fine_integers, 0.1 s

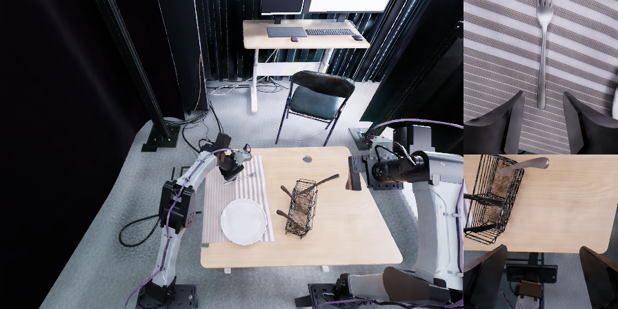R 276 -348 311, 50 2 -87, 2 -100 -1, 87. L 477 70 68, 18 -52 -83, -94 -34 1, 45. Camera -42 60 878, 62 1 -78, 0 -100 -2
27588,-34779,31149,-30203,-280,-8017,8700,47695,6982,6801,22354,-15567,6651,4477

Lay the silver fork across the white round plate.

27586,-34778,31149,-30203,-280,-8016,8700,47651,6671,6677,22199,-15563,6643,4480
